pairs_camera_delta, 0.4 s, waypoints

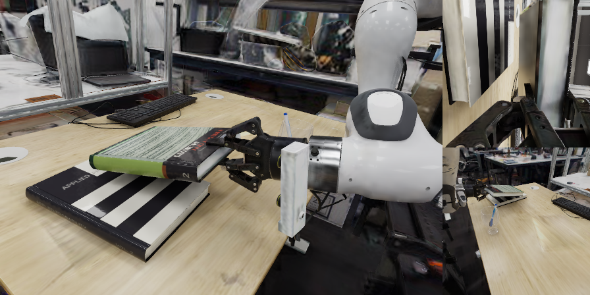R -13 8 490, -91 -9 40, -7 -93 -36, 33. Camera 346, 11 -90 -43

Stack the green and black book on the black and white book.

position x=-16 y=+26 z=-32 rotation rx=+0.7 ry=-4.0 rz=-0.9 grip=-32
